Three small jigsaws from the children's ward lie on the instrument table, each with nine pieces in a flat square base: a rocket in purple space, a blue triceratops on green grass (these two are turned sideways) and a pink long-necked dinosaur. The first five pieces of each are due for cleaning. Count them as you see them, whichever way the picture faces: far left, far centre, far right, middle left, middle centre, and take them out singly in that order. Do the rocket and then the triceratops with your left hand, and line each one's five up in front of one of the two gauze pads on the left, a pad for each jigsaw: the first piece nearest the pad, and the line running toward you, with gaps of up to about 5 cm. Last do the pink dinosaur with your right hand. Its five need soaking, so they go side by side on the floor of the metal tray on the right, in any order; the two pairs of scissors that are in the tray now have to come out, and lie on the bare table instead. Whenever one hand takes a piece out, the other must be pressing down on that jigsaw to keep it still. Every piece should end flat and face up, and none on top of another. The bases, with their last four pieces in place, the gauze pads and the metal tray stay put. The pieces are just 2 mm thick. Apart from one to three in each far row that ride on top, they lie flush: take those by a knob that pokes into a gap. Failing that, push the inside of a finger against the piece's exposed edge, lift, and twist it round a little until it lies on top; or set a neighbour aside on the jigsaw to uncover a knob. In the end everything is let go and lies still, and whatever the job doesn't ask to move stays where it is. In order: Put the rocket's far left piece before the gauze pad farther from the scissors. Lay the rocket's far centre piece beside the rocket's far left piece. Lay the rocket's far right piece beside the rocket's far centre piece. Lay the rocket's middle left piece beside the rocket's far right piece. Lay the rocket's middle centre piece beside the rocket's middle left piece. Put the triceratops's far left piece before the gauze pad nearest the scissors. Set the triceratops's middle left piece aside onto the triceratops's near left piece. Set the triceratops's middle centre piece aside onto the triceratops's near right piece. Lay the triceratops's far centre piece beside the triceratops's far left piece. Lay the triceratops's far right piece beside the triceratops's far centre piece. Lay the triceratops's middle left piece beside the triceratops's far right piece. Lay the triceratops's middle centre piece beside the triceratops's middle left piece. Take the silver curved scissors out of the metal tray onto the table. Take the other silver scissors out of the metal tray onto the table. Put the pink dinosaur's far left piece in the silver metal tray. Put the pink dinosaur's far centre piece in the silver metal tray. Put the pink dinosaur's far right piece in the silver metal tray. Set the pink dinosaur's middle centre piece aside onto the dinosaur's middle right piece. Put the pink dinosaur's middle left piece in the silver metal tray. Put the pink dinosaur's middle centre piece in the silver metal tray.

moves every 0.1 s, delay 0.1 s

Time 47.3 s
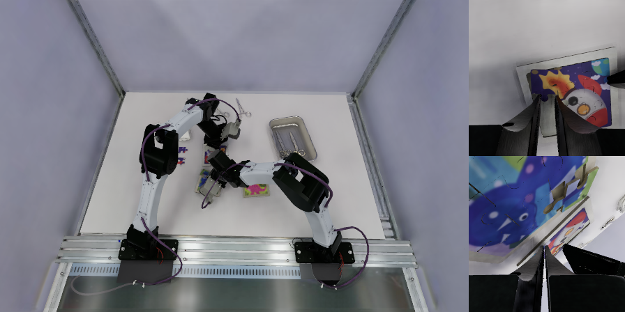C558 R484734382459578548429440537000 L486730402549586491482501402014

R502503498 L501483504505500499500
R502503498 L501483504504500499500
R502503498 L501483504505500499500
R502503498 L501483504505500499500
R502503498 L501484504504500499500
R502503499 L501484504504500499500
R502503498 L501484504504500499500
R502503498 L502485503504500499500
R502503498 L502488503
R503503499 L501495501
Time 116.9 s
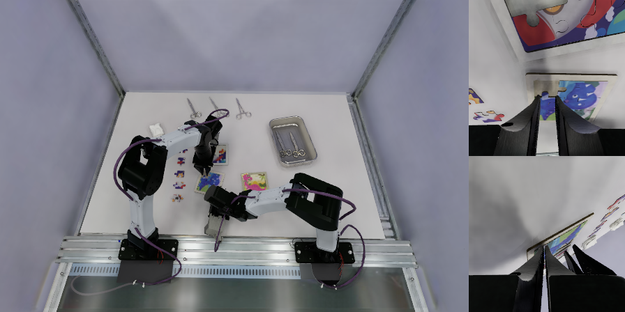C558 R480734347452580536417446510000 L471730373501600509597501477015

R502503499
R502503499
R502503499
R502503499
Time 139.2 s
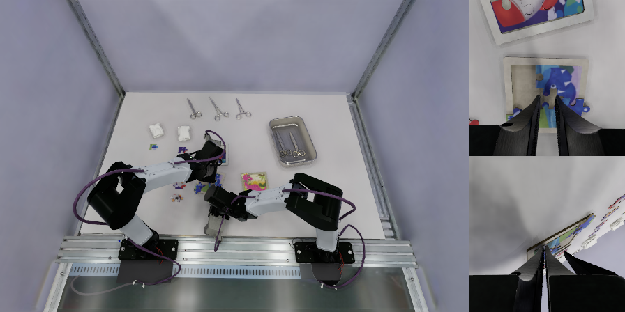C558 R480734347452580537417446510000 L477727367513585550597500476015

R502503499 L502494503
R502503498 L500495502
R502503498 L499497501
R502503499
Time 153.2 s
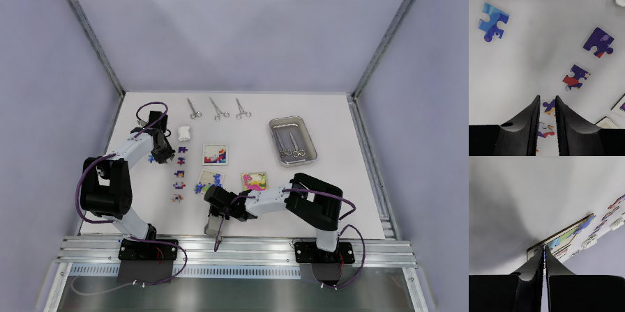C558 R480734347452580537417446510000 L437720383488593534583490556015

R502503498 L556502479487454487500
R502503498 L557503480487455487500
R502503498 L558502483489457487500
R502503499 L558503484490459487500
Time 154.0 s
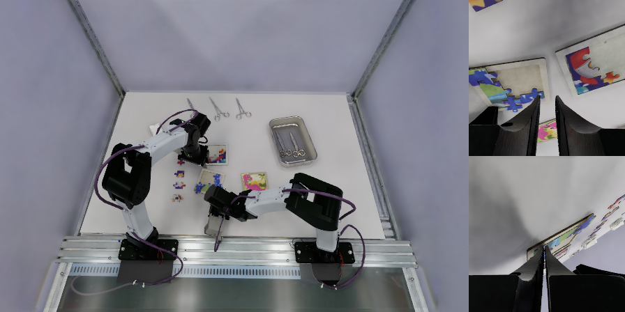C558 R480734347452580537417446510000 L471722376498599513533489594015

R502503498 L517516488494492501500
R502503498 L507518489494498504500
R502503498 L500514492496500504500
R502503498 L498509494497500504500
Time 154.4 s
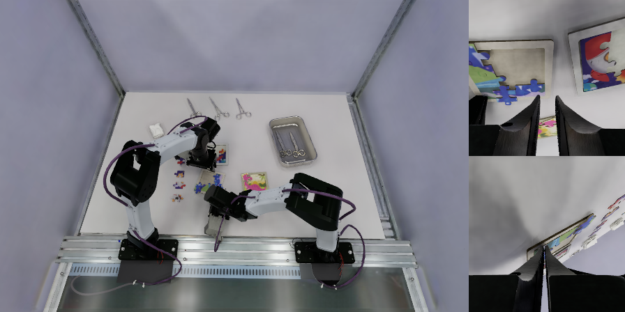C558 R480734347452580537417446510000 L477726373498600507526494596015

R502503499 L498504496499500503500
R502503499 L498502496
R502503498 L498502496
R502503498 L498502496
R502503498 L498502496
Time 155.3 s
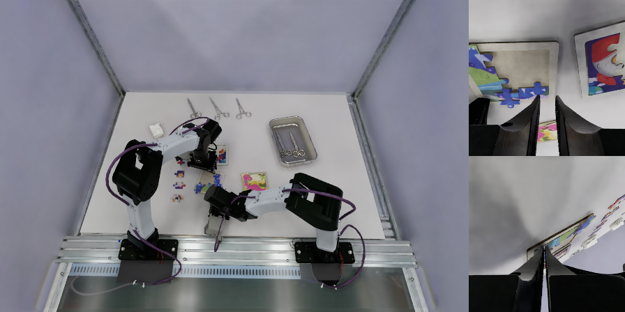C558 R480734347452580537417446510000 L477727372496600506527495596015

R502503498 L498502499
R502503498 L499502499
R502503499
R502503499
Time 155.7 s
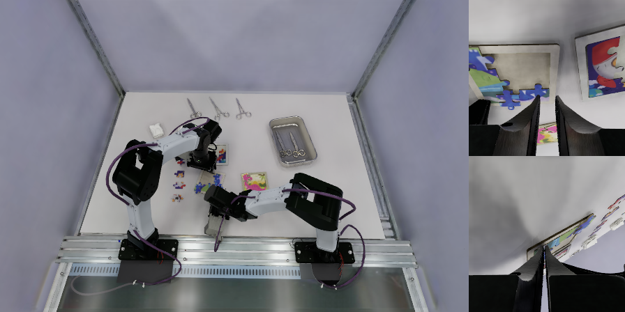C558 R480734347452580537417446510000 L476728372495600506526496596015

R502503498
R502503498
R502503499 L500500498
R502503499 L500500497
R502503499 L499503495499499500500
R502503498 L499506493498500501500
R502503498 L497510492497500501500
R502503498 L497513493496500502500
R502503498 L496515493495500502500
R502503499 L497515494495500502500
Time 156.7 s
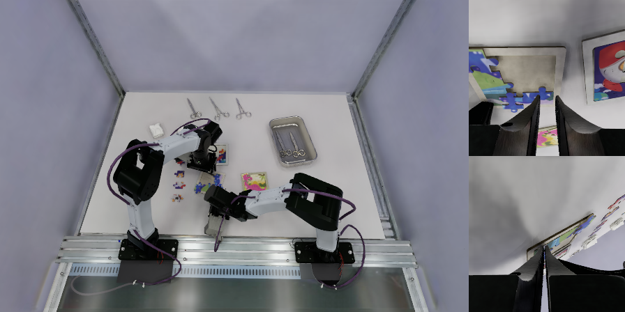C558 R480734347452580537417446510000 L476730371494600503526499596015

R502503499 L497512495496500502500
R502503498 L498508496
R502503498 L499505497
R502503498 L499503497
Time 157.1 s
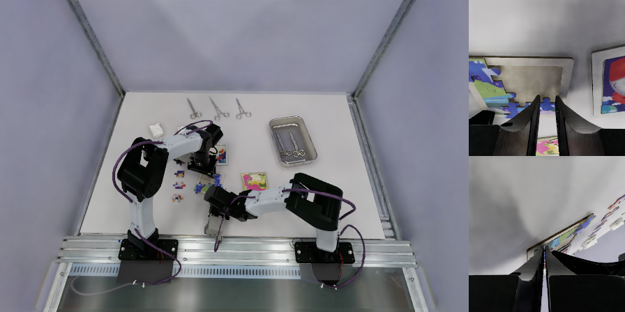C558 R480734347452580537417446510000 L476733370492600500526502596015

R502503499 L499503497
R502503499 L499503497
R502503498 L499503497
R502503498 L499503497
R502503499 L499503497
R502503499 L499503497
R502503498 L499503497
R502503498 L499502498499500500485
R502503499 L499502497499500500485
R502503499 L498502496498500500491
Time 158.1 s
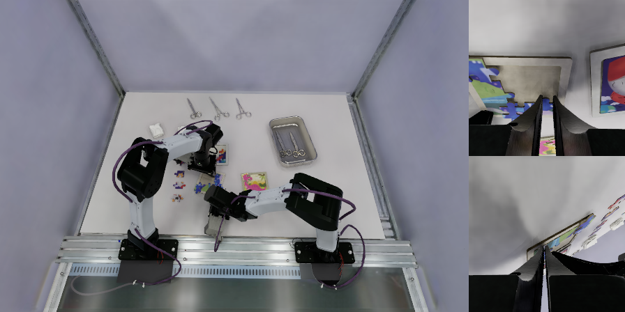C558 R480734348452580537417446510000 L476733370492600501526501597008

R502503498 L499502497499500500495
R502503498 L499502497499500500495
R502503498 L499502497499500500495
R502503498 L500494500501500499495
R502503499 L502485503504500497495
R502503498 L503478505506500496495
R502503498 L504471506508500495495
R502503498 L504472507508500495495
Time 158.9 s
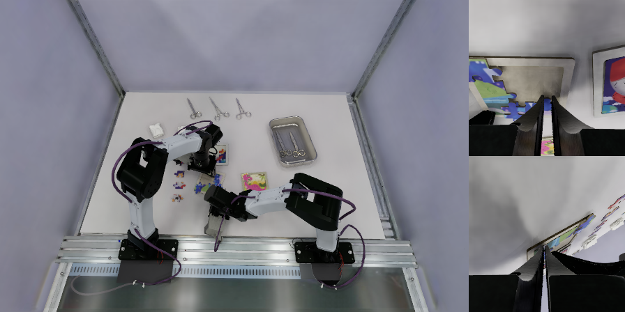C558 R480734348452580537417446510000 L475732370493600501526501597007

R502503499 L505474507507501496495
R502503498 L504480506505501497495
R502503498 L503484505504500497495
R502503498 L503485505504500497495
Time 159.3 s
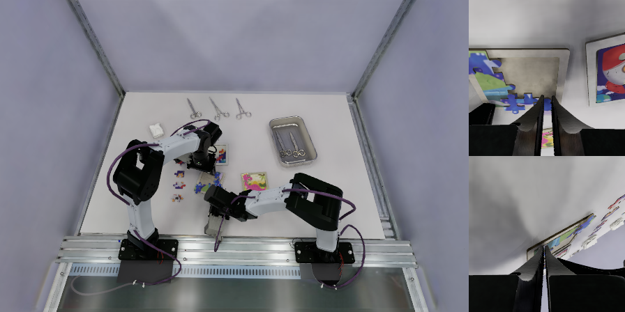C558 R480734348452580537417446510000 L476729370494600504526498597007

R502503499 L503485505504500497495
R502503498 L503485505504500497495
R502503498 L503487504503500498495
R502503499 L502492503
R502503498 L502496503
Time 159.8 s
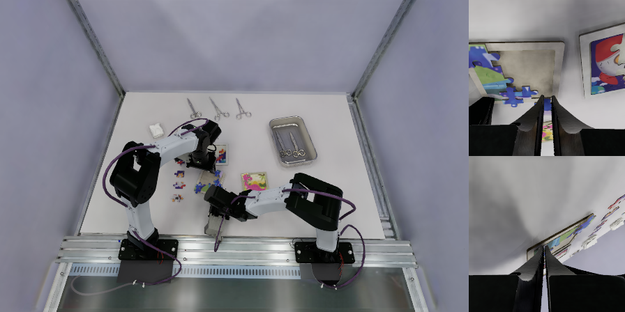C558 R480734348452580537417446510000 L476726371496600507526495596007

R502503498 L502498503
R502503498 L502498504
R502503499 L502499503
R502503498 L501501502
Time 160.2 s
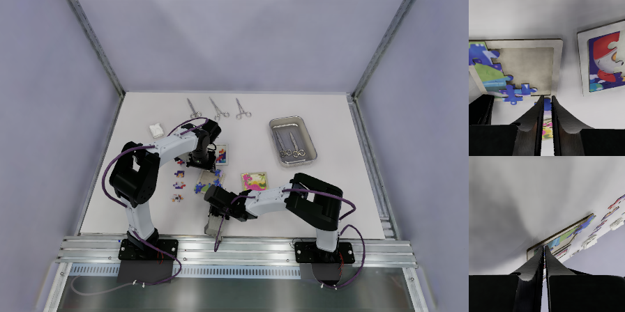C558 R480734348452580537417446510000 L476725371496600507526494596007

R502503498
R502503498 L500502500
R502503498 L500502500
R502503498 L500502500
R502503498 L500502500
R502503498
R502503498 L500502500
R502503498
R502503498
R502503498
R502503498
R502503498 L494501501501502500495
R502503498 L488500503501503499495
R502503498 L475500504502503499495
R502503498 L463499504502503499495
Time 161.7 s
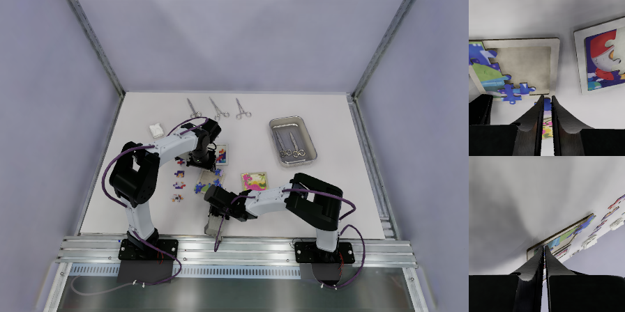C558 R480734348452580537417446510000 L476725372497600508528493596007

R502503499 L447499502
R502503498 L439495502503502500495
R502503498 L430493503504502500495
R502503498 L423495503503501501495
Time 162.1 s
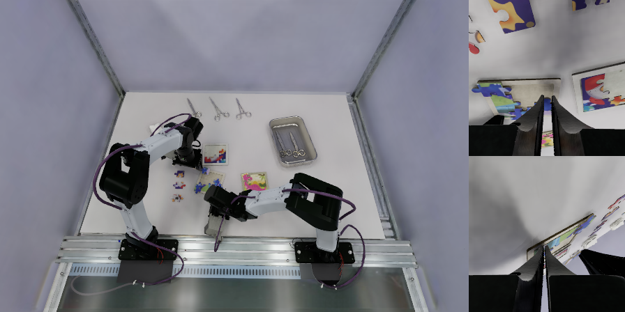C558 R480734348452580537417446510000 L460726374496600507525494597007

R502503498 L418497503503500502495
R502503498 L416499502502500503495
R502503498 L418500501501498503495
R502503498 L419500500501497503495
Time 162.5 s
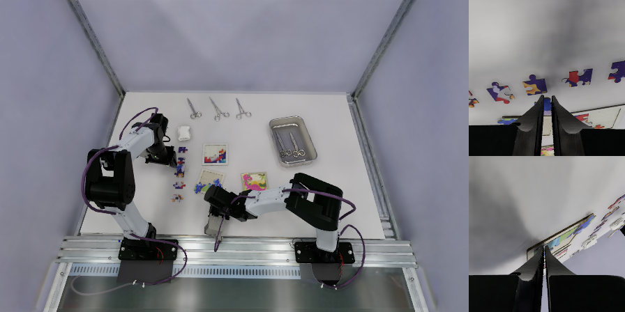C558 R480734348452580537417446510000 L434725377494600508517493598007

R502503498 L427502500500496503495
R502503498 L435503503499496503495
R502503498 L449506506499496502495
R502503498 L459509505498496501494
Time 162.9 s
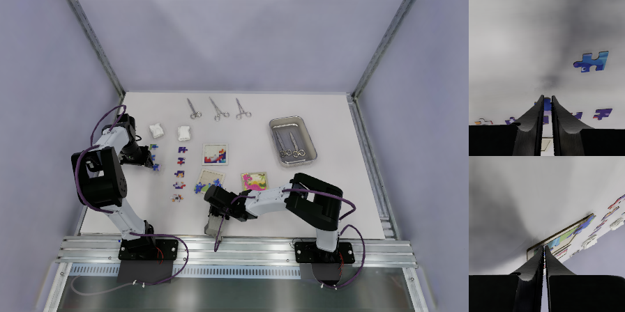C558 R480734348452580537417446510000 L411726378492599506508495600007

R502503499 L475513500496497500494
R502503498 L486515499496498500495
R502503498 L495515498496500499495
R502503498 L498513498496500500495
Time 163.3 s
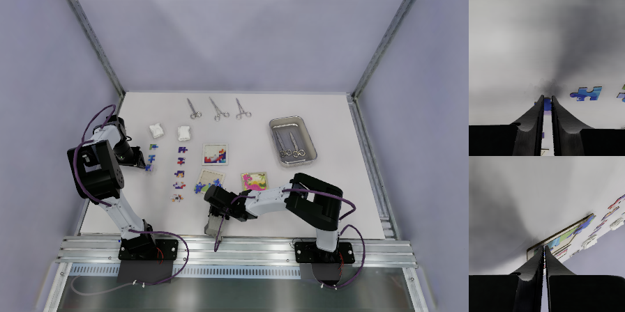C558 R480734348452580537417446510000 L404730378493600501503500600007

R502503498 L498510498
R502503498 L497507499498500500495
R502503498 L497504500
R502503499 L497503501
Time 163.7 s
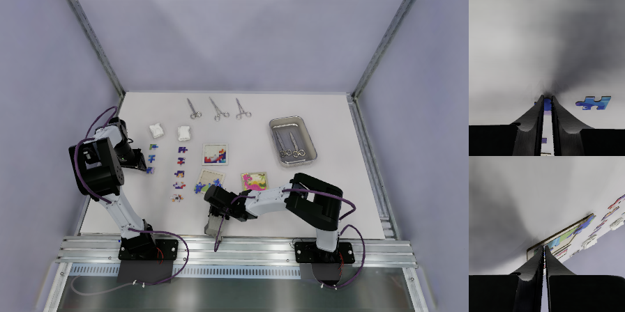C558 R480734348452580537417446510000 L404733377494600498503503600007

R502503498 L497502501
R502503498 L496501502
R502503498 L496501502
R502503499 L496500502
R502503498 L497500502
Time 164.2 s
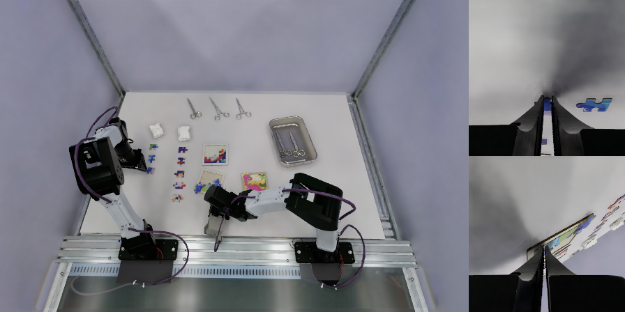C558 R480734348452580537417446510000 L404733377494600497503503600007

R502503498 L497500501
R502503498 L497500501
R502503498 L497500500
R502503498 L498500500
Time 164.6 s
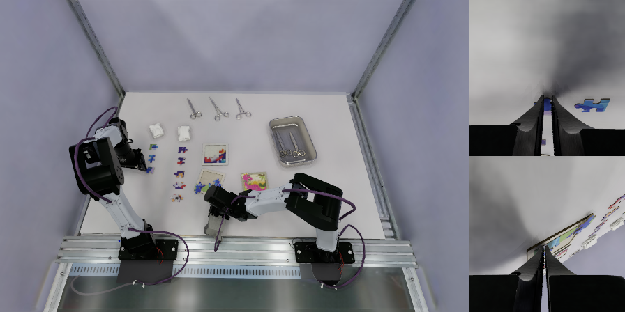C558 R480734348452580537417446510000 L404733377494600498503502600007

R502503498
R502503498
R502503499
R502503498 L500500500500500500514
R502503498 L501499501500500500509
R502503498 L500493503503500501507
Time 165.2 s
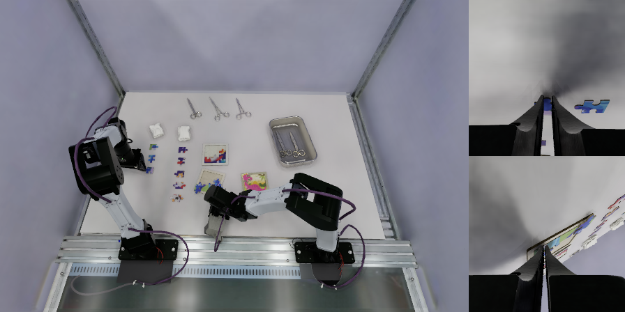C558 R480734348452580537417446510000 L403733377493600498503502600017

R502503499 L499487505505500501500
R502503499 L499482505506500502500
R502503498 L498476506508500503500
R502503498 L498470508510500503500
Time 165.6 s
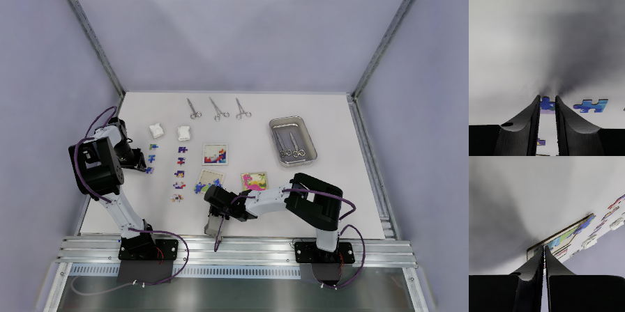C558 R480734348452580537417446510000 L403733378493600499503501600015

R502503498 L498467508511500504500
R502503498 L504471505510509504500
R502503498 L511476502508518504500
R502503498 L522481497505528504500
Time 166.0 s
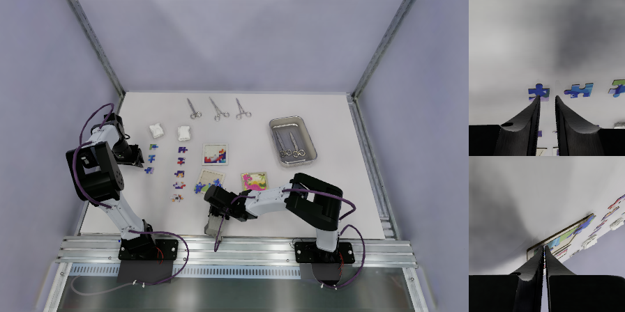C558 R480734348452580537417446510000 L403725380490599508507493599015

R502503499 L531486493504534504500
R502503498 L543490488502542503521
R502503498 L550494484501546503521
R502503499 L555496481500549503516
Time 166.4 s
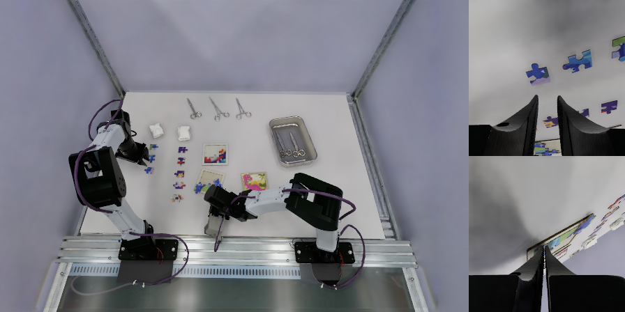C558 R480734348452580537417446510000 L411722379490599513537492593027

R502503499 L558497480500550502500
R502503498 L559497479500550502500
R502503498 L559497479500550501500
R502503498 L559498478499550500500
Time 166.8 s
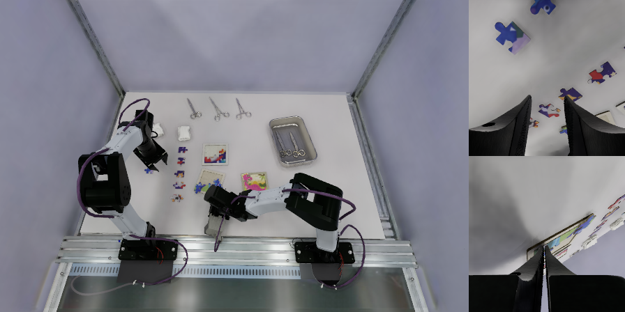C558 R480734348452580537417446510000 L430721375494599516580496560035

R502503498 L559499477499550500500
R502503499 L558501475497549500500
R502503499 L557501474497548500500
R502503498 L552503474495544500500
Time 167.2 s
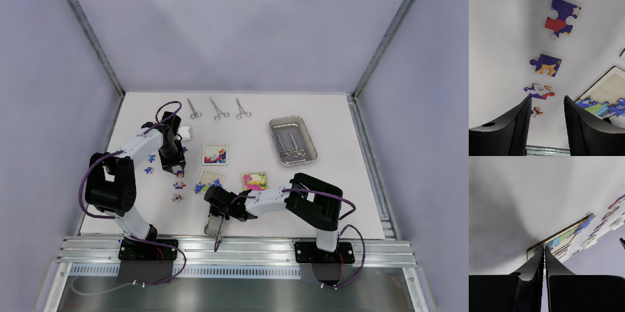C558 R480734348452580537417446510000 L446721371498599517598498521035

R502503498 L548505477495540500500
R502503498 L541508481494532500500
R502503498 L536509484494526500500
R502503498 L526511487493516500500
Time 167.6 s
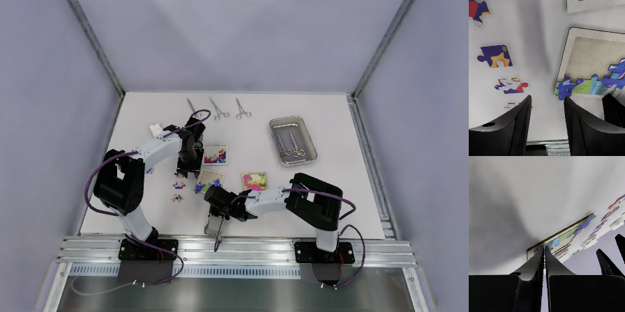C558 R480734348452580537417446510000 L460723365502599513598501482035

R502503499 L517514489493508501500
R502503498 L510510491494503500500
R502503498 L506505492496501499500
R502503498 L506500494497501498500
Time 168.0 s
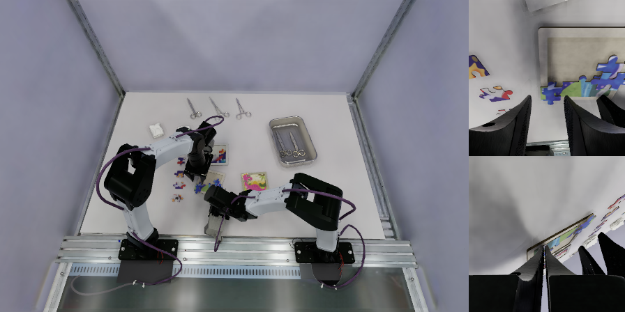C558 R480734348452580537417446510000 L464727363500600508596502472035

R502503498 L506498494498501498500
R502503498 L506498494498501498500
R502503499 L505498494498501498500
R502503498 L504499495
R502503498 L504499496
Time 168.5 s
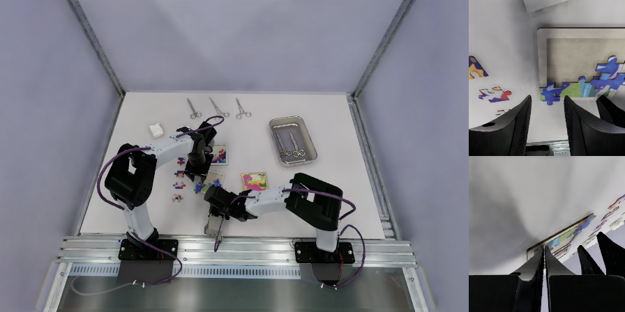C558 R480734348452580537417446510000 L465727363501600507596501472035

R502503498 L503499497
R502503498 L502499498
R502503498
R502503498
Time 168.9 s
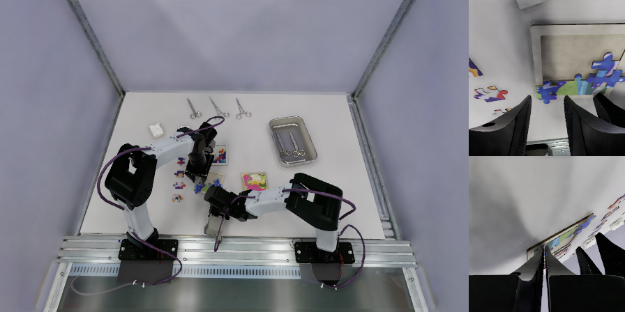C558 R480734348452580537417446510000 L466727362502600506596500471035

R502503498
R502503498
R502503499 L500502500
R502503498 L501505499499501501500
R502503498 L500509498497501502500
R502503498 L498513496496501503500
R502503499 L497516496495500503500
R502503499 L497517496495500503500
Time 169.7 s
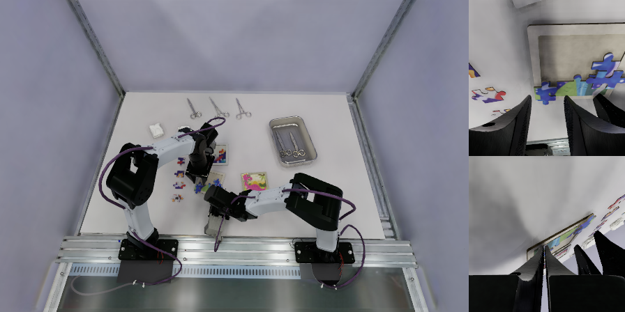C558 R480734348452580537417446510000 L466729362501600504596500471035

R502503498 L497514496496500503500
R502503498 L497512497496500502500
R502503498 L498509498497500502500
R502503499 L498507499
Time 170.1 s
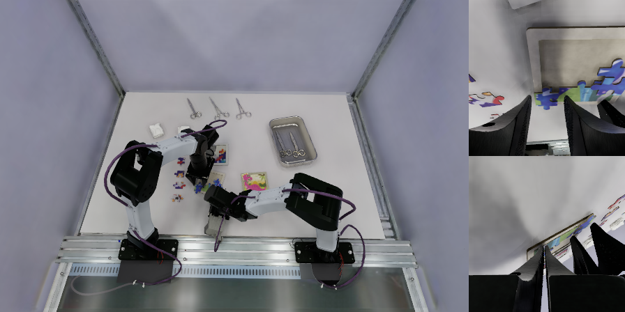C558 R480734348452580537417446510000 L465732361499600501596501471035

R502503498 L499506499
R502503498 L499505499
R502503498 L499504500
R502503498 L499504500
R502503499 L499504500
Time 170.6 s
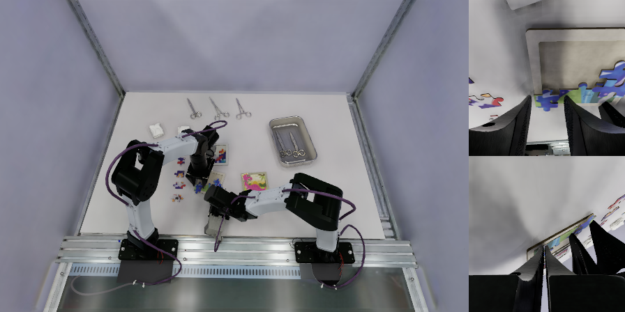C558 R480734348452580537417446510000 L465732360498600500596502471035

R502503498 L499503500
R502503498 L499503500
R502503498 L499503500
R502503498 L499503499
R502503498 L499502499500500500481
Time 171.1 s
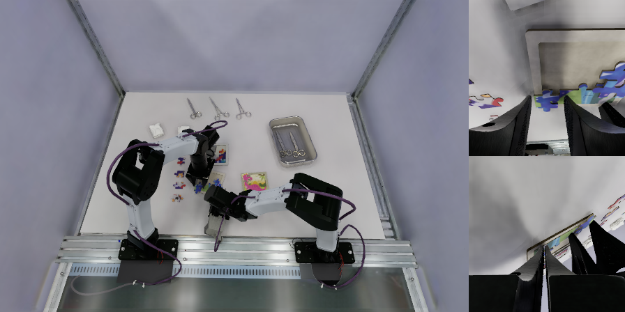C558 R480734348452580537417446510000 L465733360498600499596502471035

R502503498 L499502498500500500481
R502503498 L498502498500500501486
R502503499 L497502499500500501492
R502503498 L497502499500500501491
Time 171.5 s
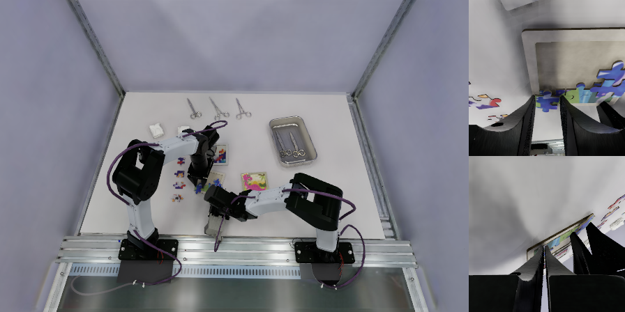C558 R480734348452580537417446510000 L466733360499600499596500471026

R502503498 L497502499500500501491
R502503498 L499493501503500499490
R502503498 L501485504506500498490
R502503499 L502477506508500496490
R502503498 L503470508510500495490
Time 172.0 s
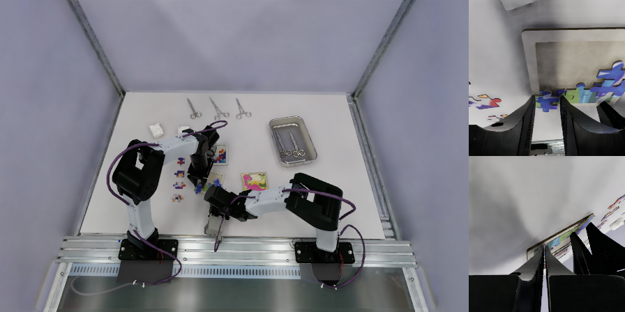C558 R480734348452580537417446510000 L466732360499600499596501471026

R502503498 L504471508510500495490
R502503498 L504476506508500495490
R502503498 L503482504505500496490
R502503498 L502487503504500497490
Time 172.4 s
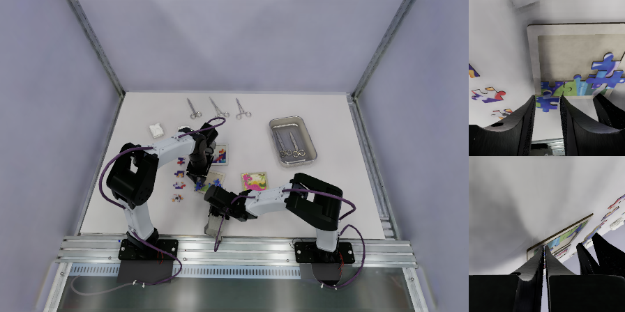C558 R480734348452580537417446510000 L466728362501600505596500471026

R502503499 L502487502503500497490
R502503498 L503487502503500497490
R502503498 L502488502503500497490
R502503498 L502490501502500498490
R502503498 L501494500
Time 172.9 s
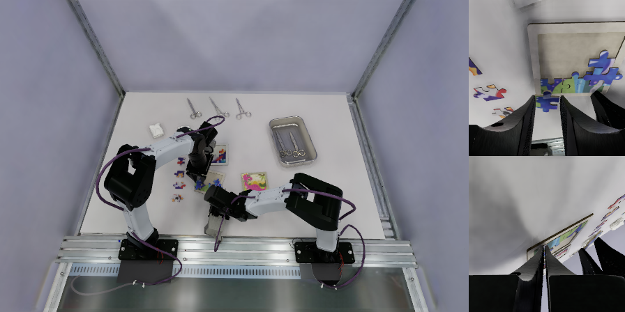C558 R480734348452580537417446510000 L466726362503600508596499471026

R502503498
R502503498
R502503498
R502503498
